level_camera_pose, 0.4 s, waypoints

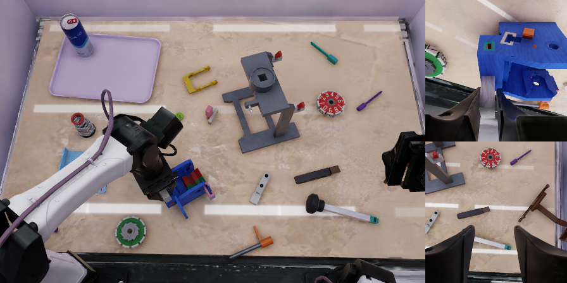R 331 621 220, -3 57 82, 100 0 4, 50. L -129 815 201, 0 100 0, 86 -1 51, 16. Camera 907, -2 93 37, 100 2 0
R583655305497557582600500504050 L468704300500600500586499551016

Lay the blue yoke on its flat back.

R583655305497556583600499504050 L467697299500600500586500551000
